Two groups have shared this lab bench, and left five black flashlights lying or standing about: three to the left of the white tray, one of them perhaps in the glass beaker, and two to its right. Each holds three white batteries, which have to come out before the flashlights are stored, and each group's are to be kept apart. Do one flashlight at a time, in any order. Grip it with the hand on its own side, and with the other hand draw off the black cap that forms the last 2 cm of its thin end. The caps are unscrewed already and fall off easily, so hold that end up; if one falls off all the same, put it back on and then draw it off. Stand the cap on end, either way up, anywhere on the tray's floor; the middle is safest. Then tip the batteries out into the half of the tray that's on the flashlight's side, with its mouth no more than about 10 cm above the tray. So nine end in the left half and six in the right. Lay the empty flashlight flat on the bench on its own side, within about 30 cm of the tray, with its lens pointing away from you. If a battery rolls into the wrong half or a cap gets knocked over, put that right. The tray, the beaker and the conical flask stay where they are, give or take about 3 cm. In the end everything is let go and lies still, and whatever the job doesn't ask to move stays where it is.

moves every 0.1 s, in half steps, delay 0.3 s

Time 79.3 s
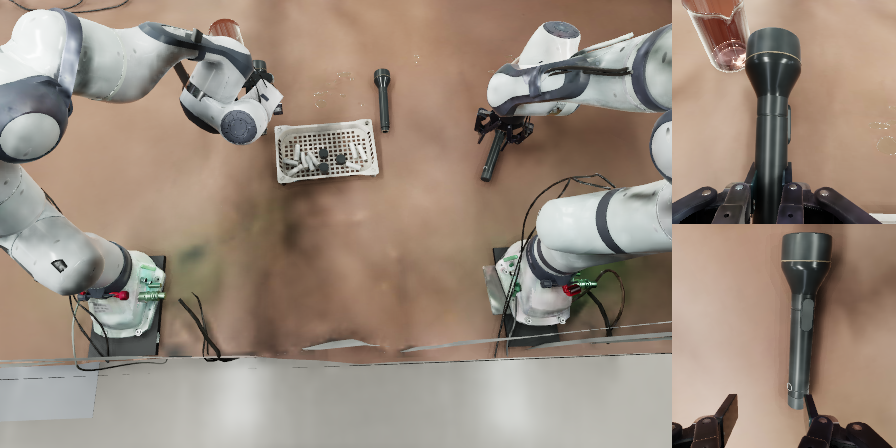C572 R609754384493598484593500464057e627606310 L451752414495578563600500508021e392615329

R528508485 L437576482468506497490
R520506485 L460586481474506496490
R518506486 L475594480478506496490
R518504486 L494582484485506497490
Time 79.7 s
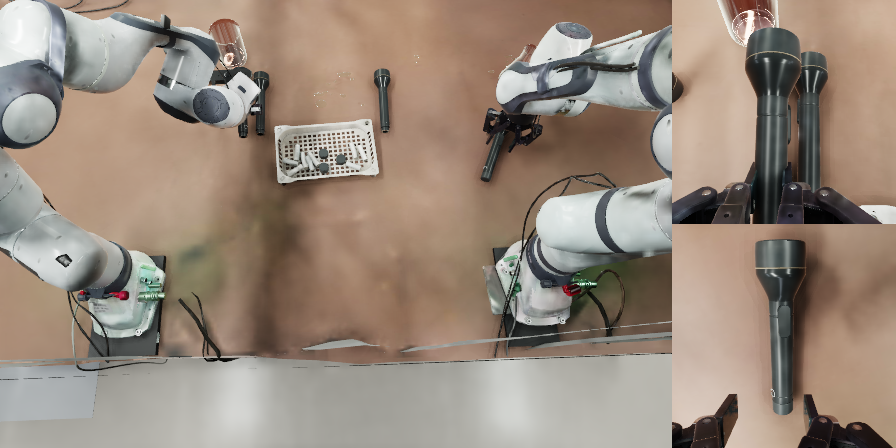C572 R614755384493598483592500462057e628606311 L437758414496586551600501507021e388615333

R518504486 L505568489489506495490
R515504489 L512544494492504494490
R511502491 L513526495493502493490
R503500495 L511514495495502494490
